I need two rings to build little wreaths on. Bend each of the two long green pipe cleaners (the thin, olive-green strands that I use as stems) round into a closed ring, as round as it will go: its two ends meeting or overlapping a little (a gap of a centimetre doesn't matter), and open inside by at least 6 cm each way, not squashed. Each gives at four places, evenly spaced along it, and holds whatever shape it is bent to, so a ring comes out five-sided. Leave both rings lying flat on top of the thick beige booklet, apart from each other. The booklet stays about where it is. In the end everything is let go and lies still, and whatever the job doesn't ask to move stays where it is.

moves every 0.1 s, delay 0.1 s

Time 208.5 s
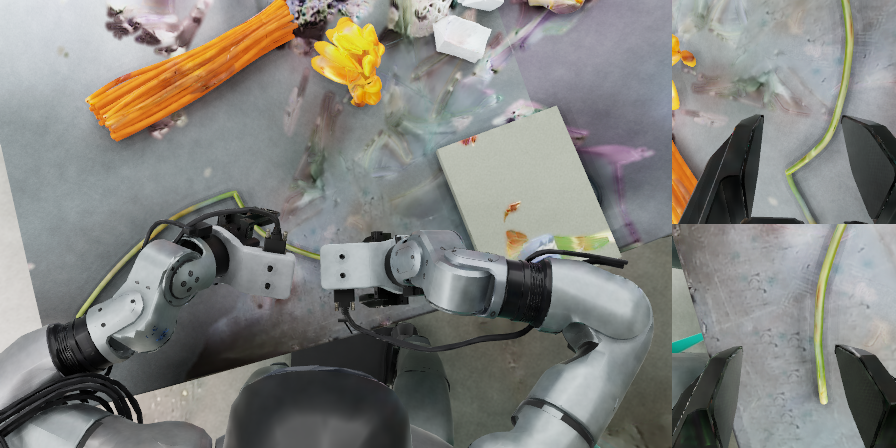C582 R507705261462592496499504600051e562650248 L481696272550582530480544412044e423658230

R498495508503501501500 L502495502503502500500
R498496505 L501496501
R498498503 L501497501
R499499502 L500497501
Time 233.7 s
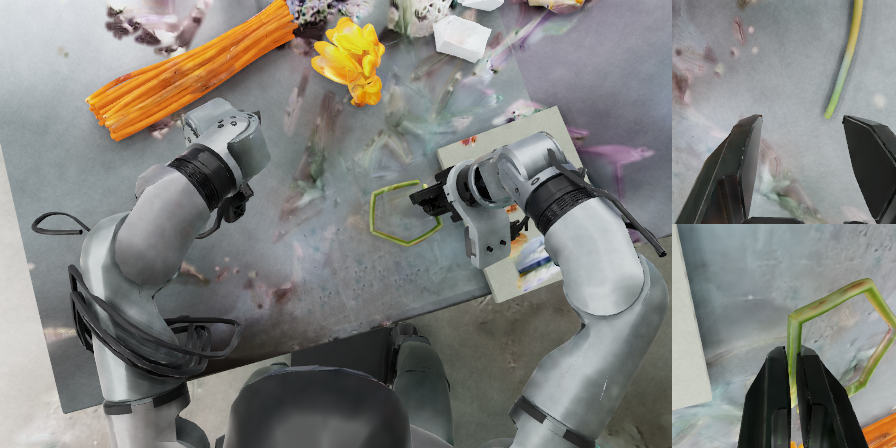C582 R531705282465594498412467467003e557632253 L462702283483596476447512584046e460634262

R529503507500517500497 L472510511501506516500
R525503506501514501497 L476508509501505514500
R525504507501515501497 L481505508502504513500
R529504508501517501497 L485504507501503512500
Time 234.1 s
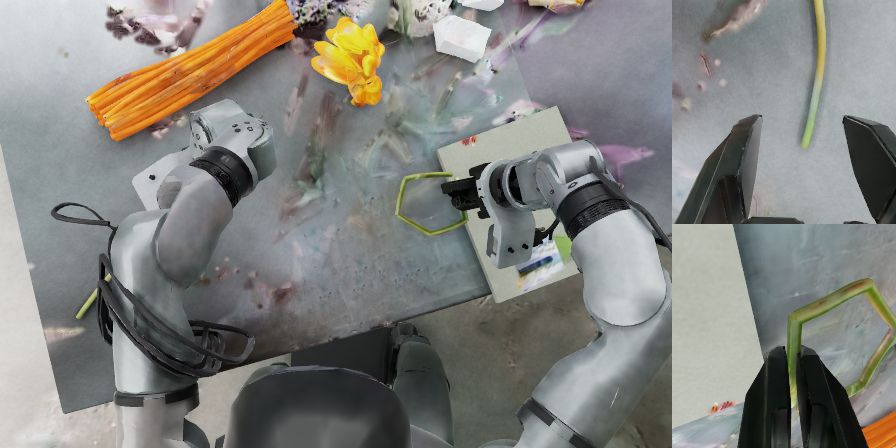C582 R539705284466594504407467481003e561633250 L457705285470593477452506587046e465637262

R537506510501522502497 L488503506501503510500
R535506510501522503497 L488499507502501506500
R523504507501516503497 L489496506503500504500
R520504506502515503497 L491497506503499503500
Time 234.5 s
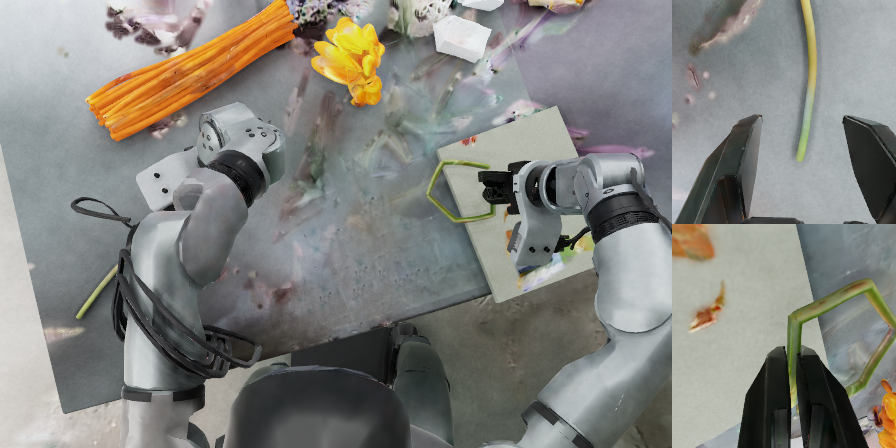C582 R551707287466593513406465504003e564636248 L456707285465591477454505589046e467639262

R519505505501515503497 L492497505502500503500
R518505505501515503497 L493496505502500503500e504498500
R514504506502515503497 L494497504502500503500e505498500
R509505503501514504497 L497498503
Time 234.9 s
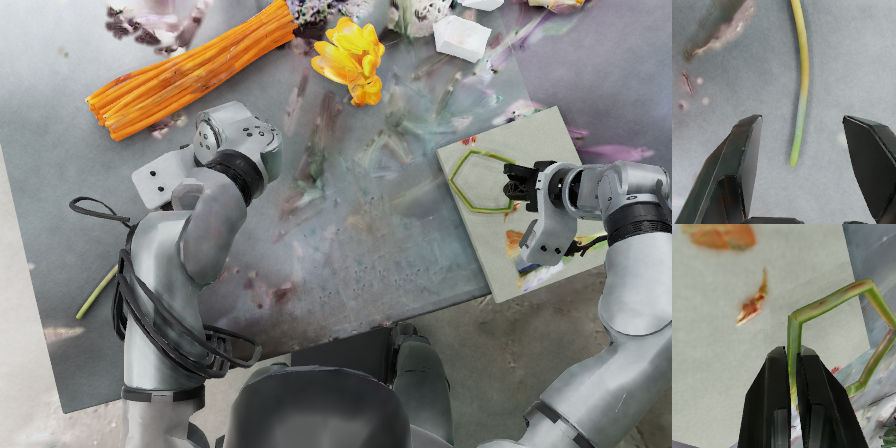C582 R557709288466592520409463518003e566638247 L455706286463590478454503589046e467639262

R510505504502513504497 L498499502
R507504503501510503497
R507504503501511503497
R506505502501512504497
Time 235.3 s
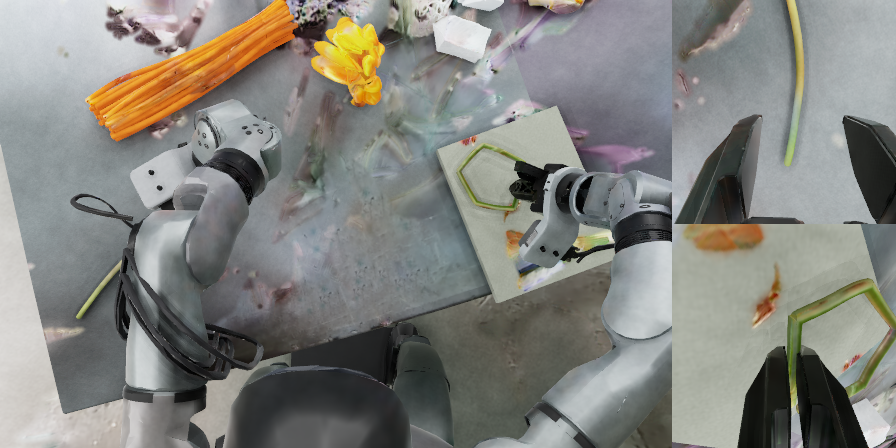C582 R559711289467591525413460529003e567640246 L454706286462590479454502589046e468639262

R504507501501509503497
R502507501501505502497
R501505501
R499503500
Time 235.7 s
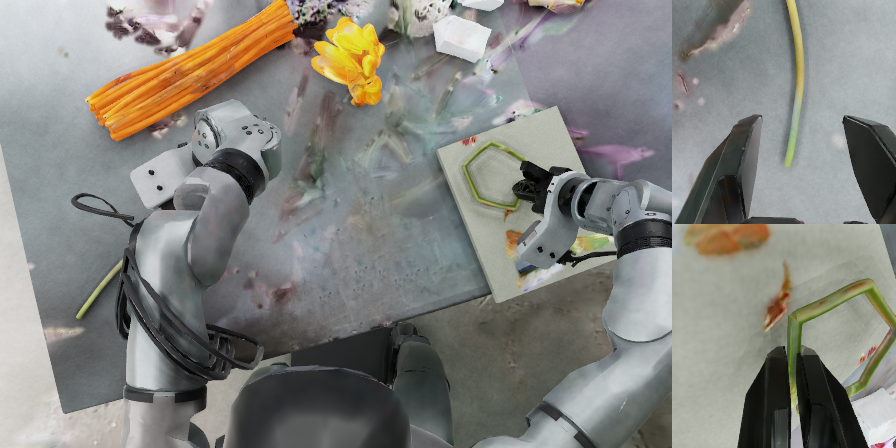C582 R560713289467590529416458535003e567641245 L454706286462590478453502588046e468639262

hold
hold
hold
hold
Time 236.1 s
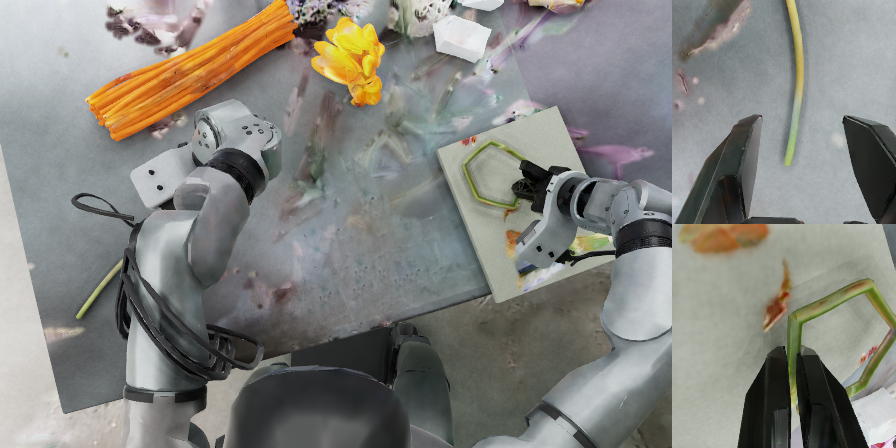C582 R560713290466590529416457535003e567642245 L454706286462590479453502588046e468639262

hold
hold
hold
hold
R501500500500500500514 L499501499
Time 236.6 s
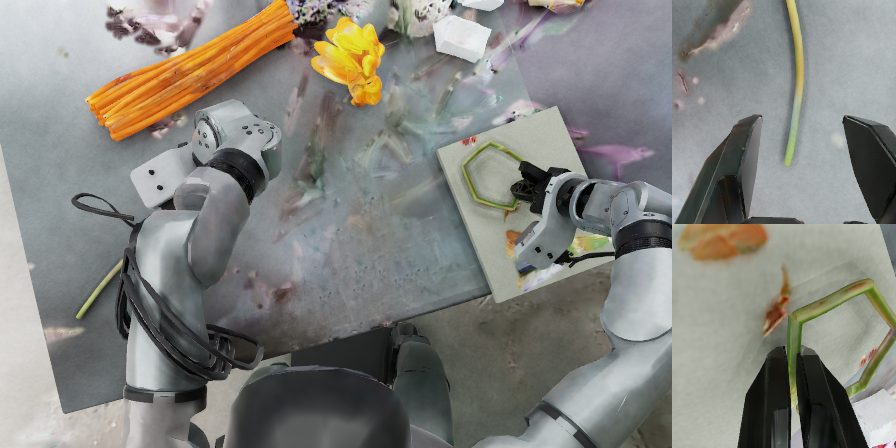C582 R560714289466590529417457535003e567642245 L454706286462590479453502588046e468639262

R501500500500501500514
R503489498500501500518
R505479495500500500509
R499468493499502501505
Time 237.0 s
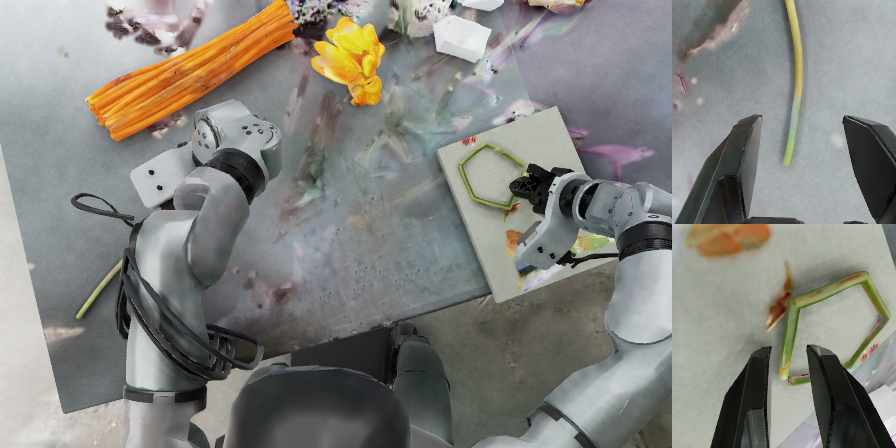C582 R562709289468590530417458537022e569638243 L454706286462590479453501588046e468639262

R490464493498503503500
R487469495498504504500
R480475492496508507500
R475477489495513510500
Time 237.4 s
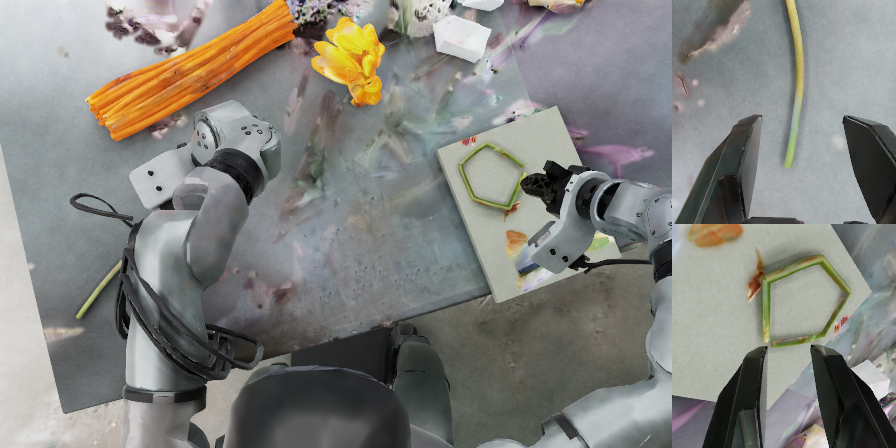C582 R560700287467590530421457543023e573632237 L454706286462590478453502588046e468639262

R466477486495516512505
R460480486495517513505
R456487484494517513508
R455491483493517513506
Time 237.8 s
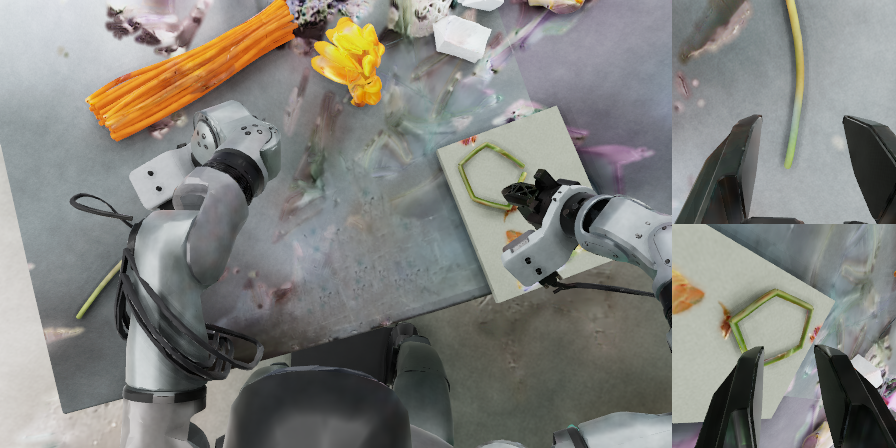C582 R550693281463587532438451561029e576627231 L454706286462590478453502588046e468639262

R468494489496511509500
R468496489496511508506
R465498488496512509506
R471499489496509508500
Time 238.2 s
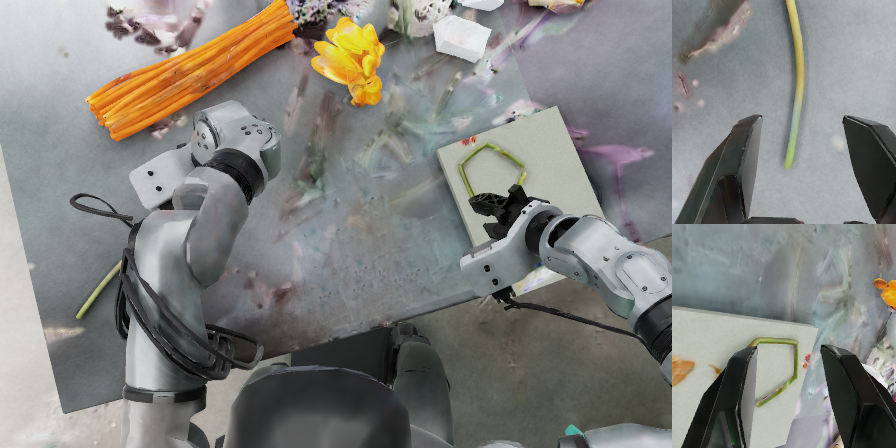C582 R538692276459585533457449574038e577627228 L454706286462590478453502588046e468639262

R472501491496510508506
R472503491496510508505
R471503489495510507500
R476503491496509507500
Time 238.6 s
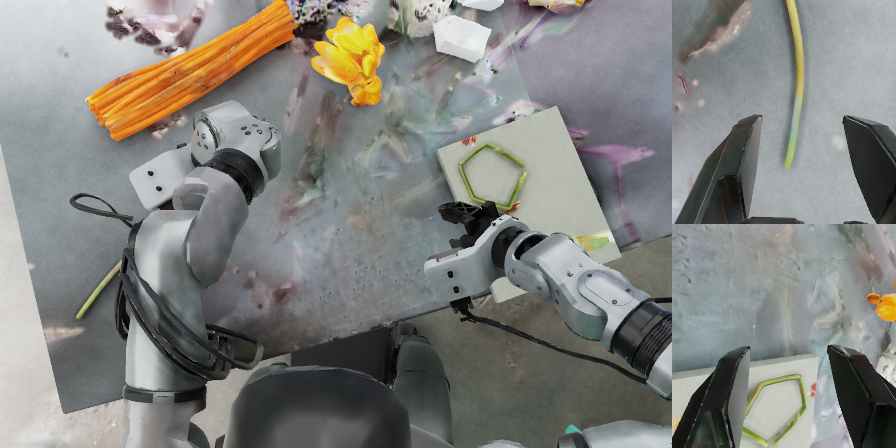C582 R531693274457583535469450581042e576627230 L454706286462590478453502588046e468639262

R479503494496508506500e499510508
R481503495497507506500e499511507
R482500498499505505500
R484497500500503505500
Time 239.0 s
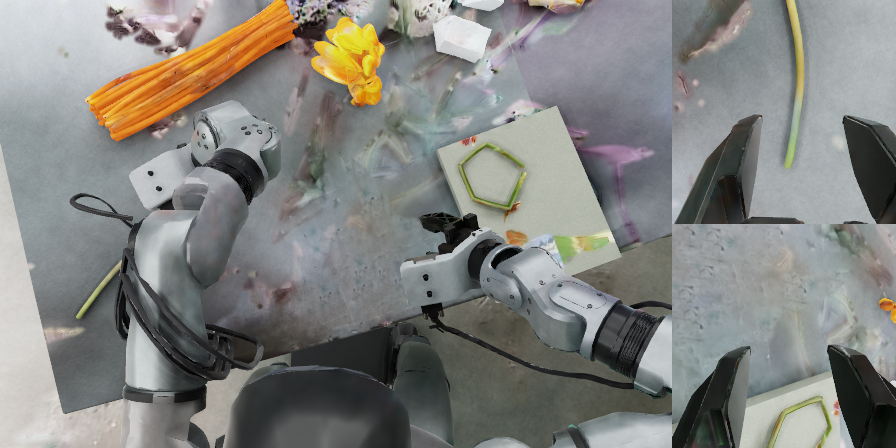C582 R525695272455582536482453586042e576630232 L454706286462590478453502588046e468639262

R488499498500502503500
R490500498499502503500
R488501497498502504500
R487502498498503505500
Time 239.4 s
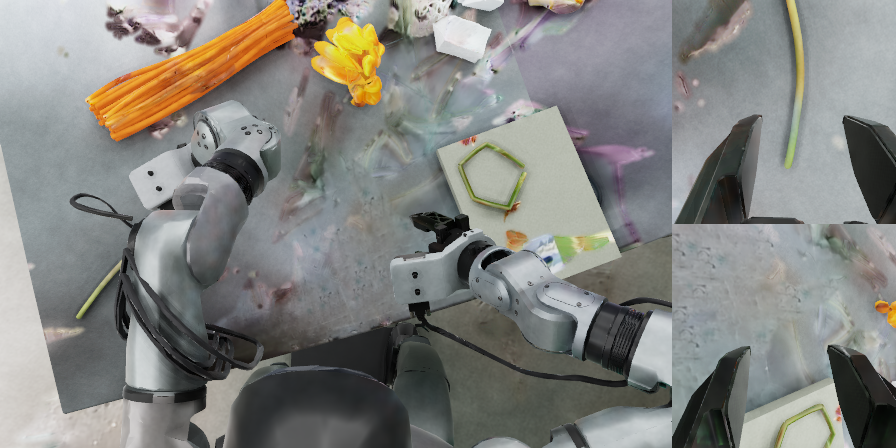C582 R523696272455582536486454588042e575631234 L454706286462590478453502588046e468639262

R488501498499503504500
R492500499500501503500
R494499498
R494498499
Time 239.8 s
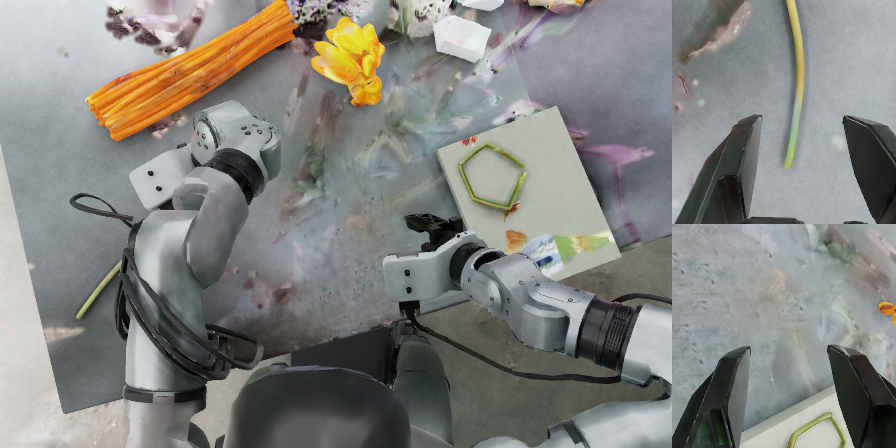C582 R522697272454581536491455589042e575632235 L454706286462590478453502588046e468639262

R495498499
R495498499
R495498499
R496498499
R497499499
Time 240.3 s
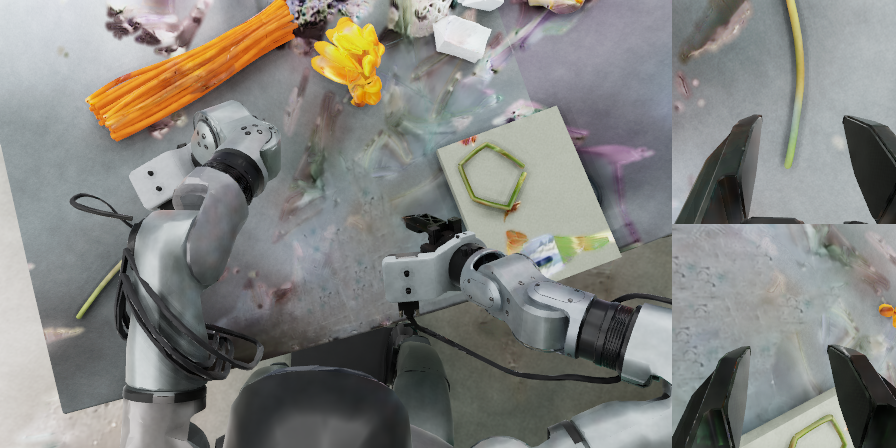C582 R521696271453580536491455589042e575632235 L454706286462590478453502588046e468639262

R498499500
hold
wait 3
L498502499
L496504498
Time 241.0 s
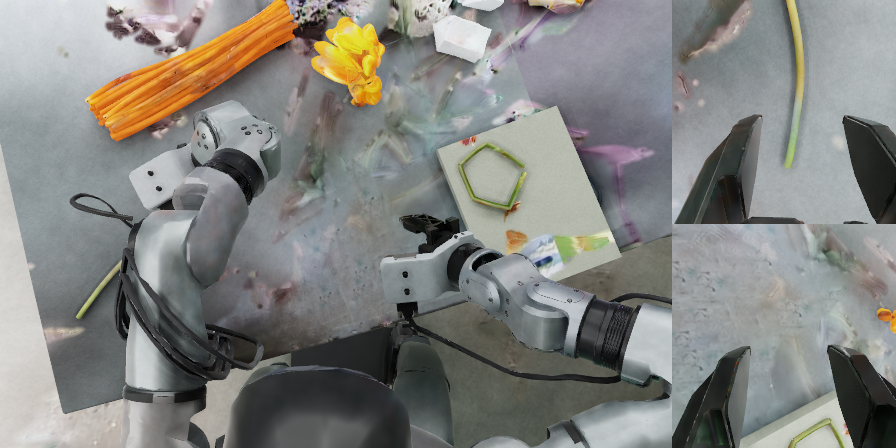C582 R520696271452580536491454588042e575632235 L454706286462590479453501588046e468639262

L496505498
L496506497
L496507497
L496506497
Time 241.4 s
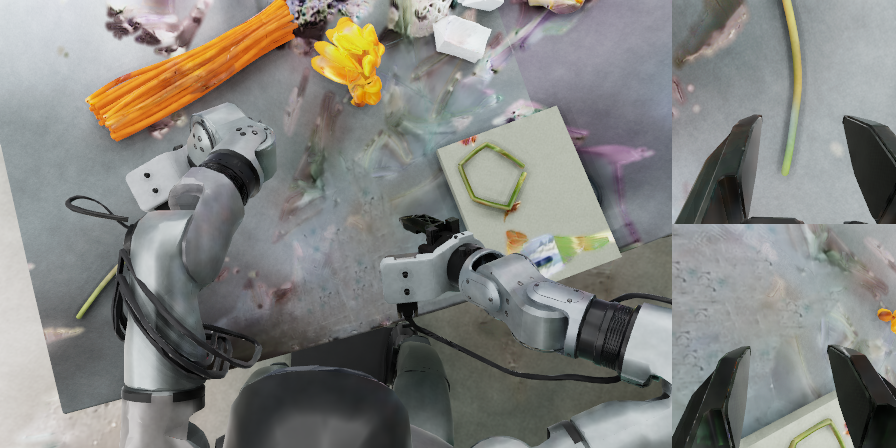C582 R520696271452580536490454589042e575632235 L452707286462590479453501588046e467639262

L497507496
L497507496
L497507497
L497507497500499500494
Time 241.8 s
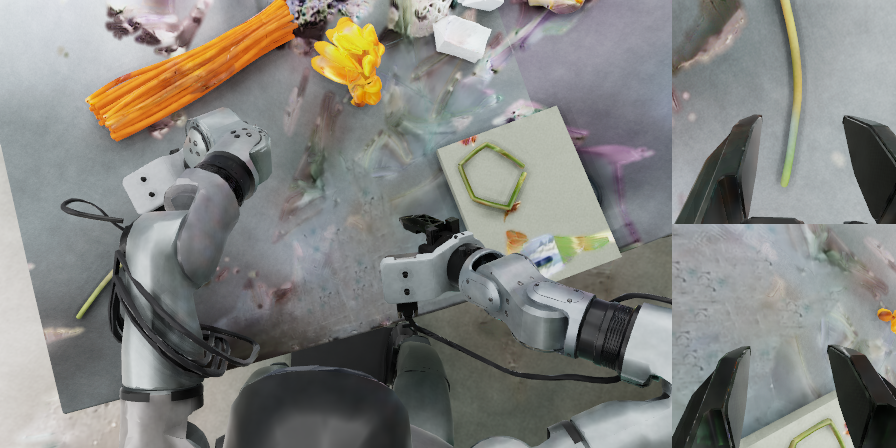C582 R520696271452580536490454589042e575632235 L451709285462590479453501588046e466640262

L496508497500499500494
L496506498
L496506498
L497507499
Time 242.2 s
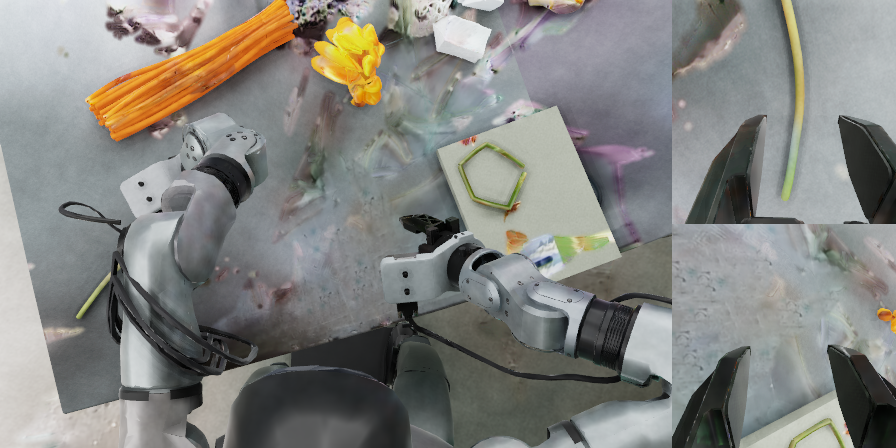C582 R520696271452580536491454589042e575632235 L449711284462590478453501588041e465641262

L497506498
L497506499500500499494
L497507498500500499494
L498508498
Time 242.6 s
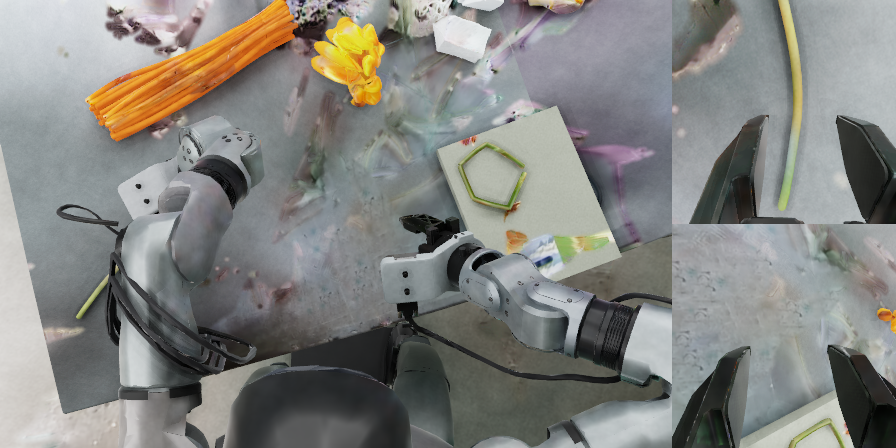C582 R520696271452580536491454589042e575632235 L448713284462590478452501588035e464642262

L498508498500500500495
L499508499500500500495
L500507500
L500507500
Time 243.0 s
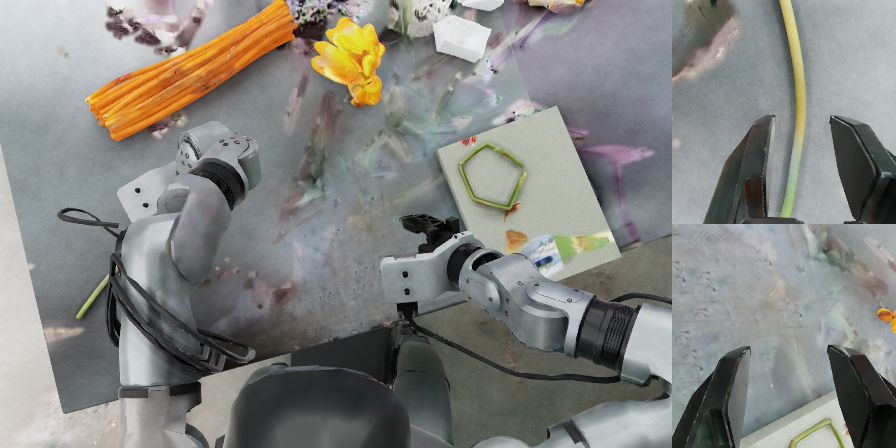C582 R520696271452580536491454589042e575632235 L448715283462590478452501588031e464644262

L500507500
L500508500
L500508501
L500508501
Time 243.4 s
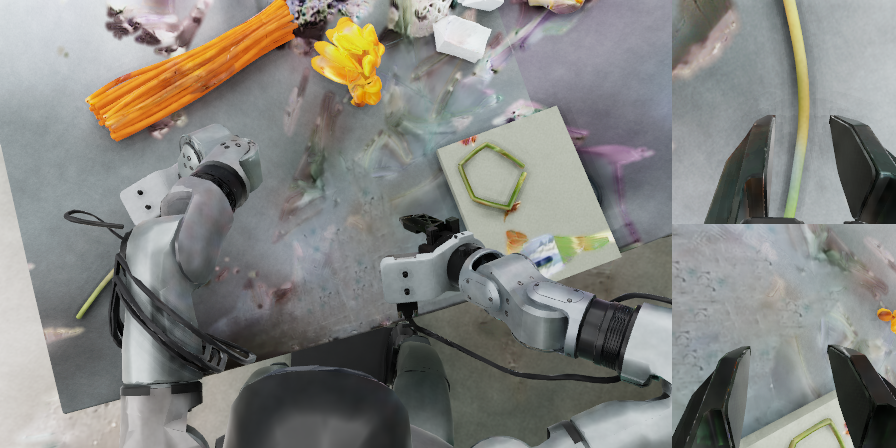C582 R520696271452580536491454589042e575632235 L448718283463590478452501588031e464646262

L499508502
L499508502
L500500500500500500500
L500500500500500500500
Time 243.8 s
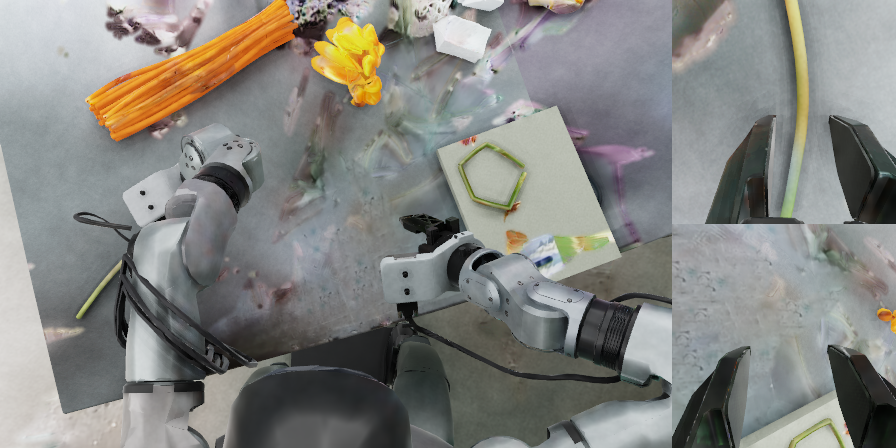C582 R520696271452580536491454589042e575632235 L448718284462590478451500587030e465648262

hold
hold
hold
hold
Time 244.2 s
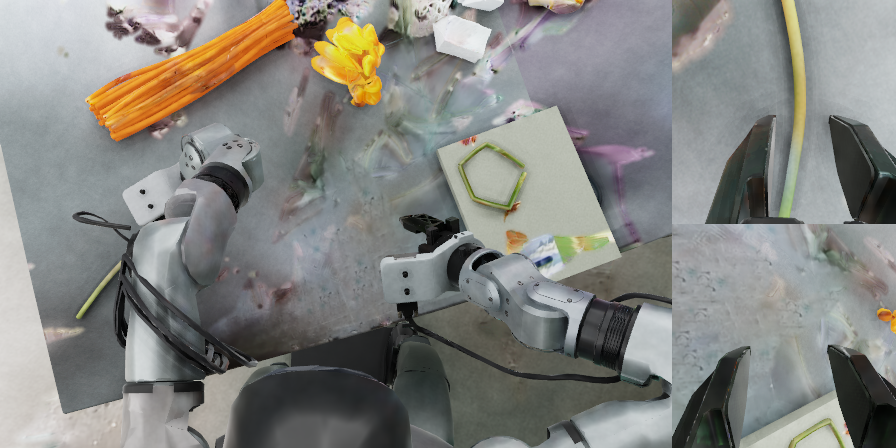C582 R520696271452580536490454589042e575632235 L448718284462590479451500587030e465648262

hold
L500501500500500500470
L500501500500500500470
L501488501500500500483
L502474503
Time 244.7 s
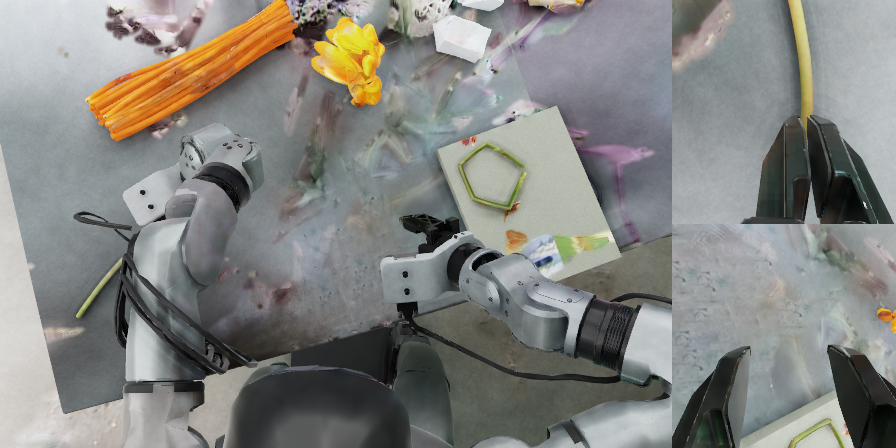C582 R520696271452580536490454588042e575632235 L448718284463590479451500587003e464646262

L502470502503492499500
L502476500505485498500
R500499500 L504482499507479497498
L507483501508479496498
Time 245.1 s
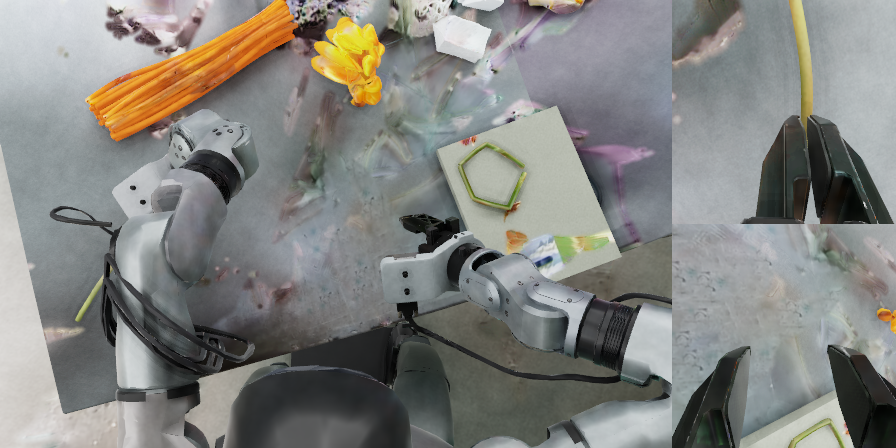C582 R520696272452580536490454588042e575632235 L448709285467592479440497580003e463640262

L507484502508478496498
L508485502508478496498
R500499499 L509487502507478497498
L510487502507478496498
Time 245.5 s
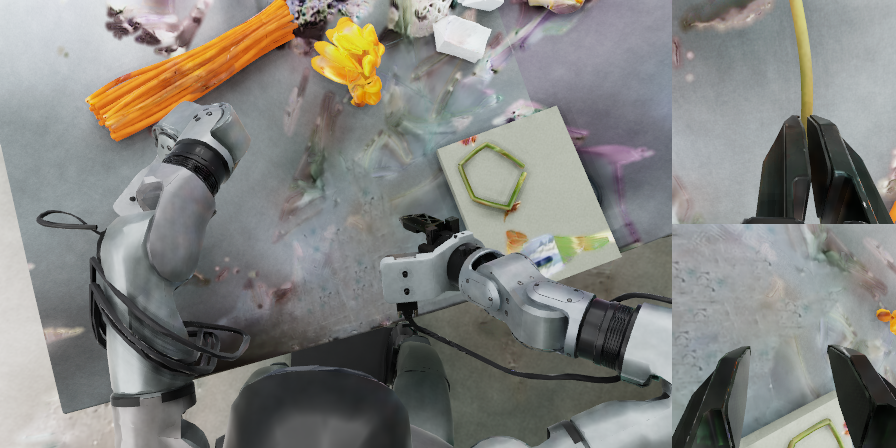C582 R520696271452580536490454588042e575632235 L450704285475595479421493561003e461637262

L510489503506478496498
L512490502506477495498
L512492502505477496498
L513493499504477495498
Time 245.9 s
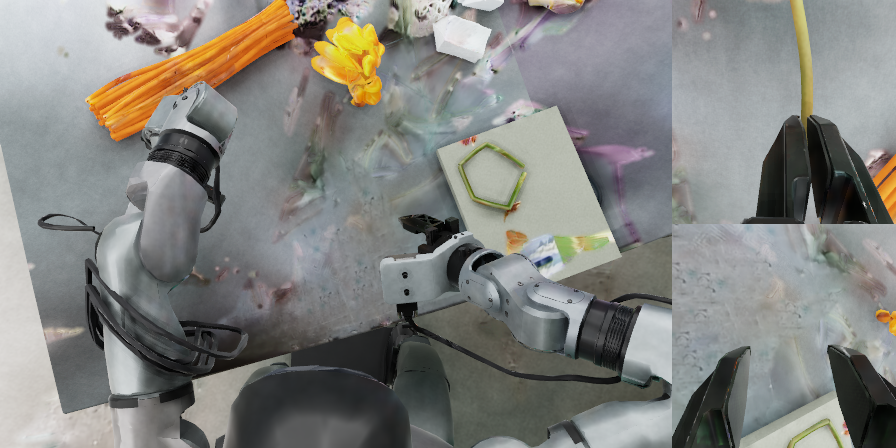C582 R520696271452580536490454588042e575632235 L453701286484597481408492538003e461637262

R500499500 L513495500504477495498
L515495499504477494498
L516496499503477494498
L517496499503477493498
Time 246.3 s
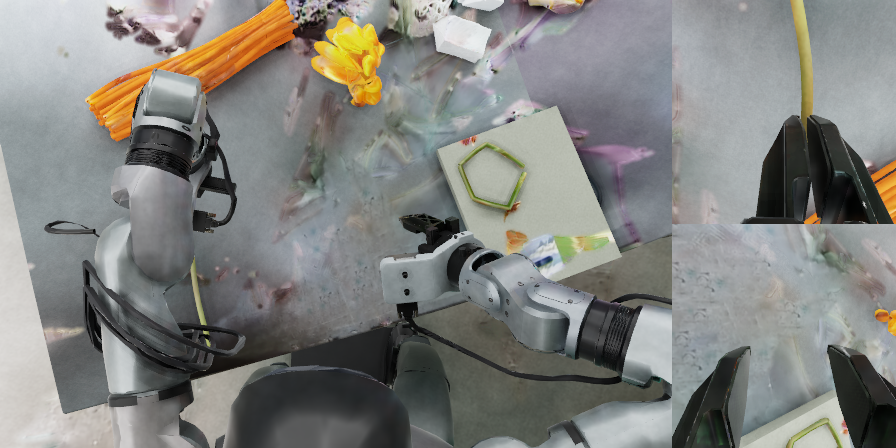C582 R520695271452580536490454588042e575632235 L456700285492598482401494512003e458638262

L516498499502477494498
L517499498502476493498e476480492
L519502495500476493498
L520502496500476494498
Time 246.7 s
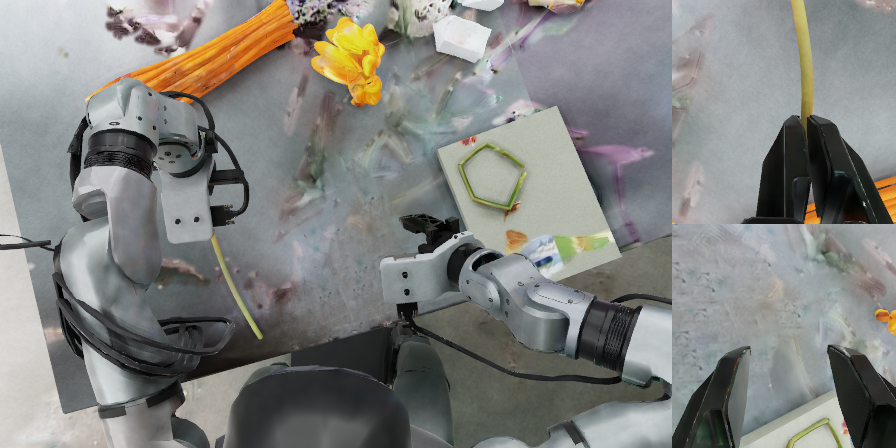C582 R520695271452580536490454588042e575632235 L459700285501599483401498484003e453634260

R500499500 L522502497500477494498
L518502496499477495498e484495493
L518502496498477494498e482499492
L523501498499478493498
